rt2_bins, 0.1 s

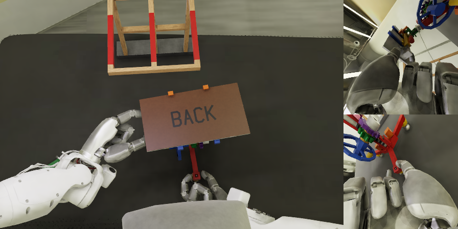R 319 -29 61, 93 21 -29, 22 -97 2, 26, tips -49 -73 197, -45 -106 196, -28 -73 100, -8 -77 94, 10 -85 84. L 402 95 222, 19 -97 -17, 98 21 -7, 17, tips -46 80 192, -46 106 191, -28 77 99, -7 79 94, 11 85 83. Camera 170 35 1015, 32 1 -95, 2 -100 0

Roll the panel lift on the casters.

0 131 129 127 126 135 126 177 128 128 128 128 128 128 128 128 128 128 128 128 128 128 128 128 128 128 128 128 128 255 128 128 128 128 128 128 128 128 128 128 128 128 128 128 128
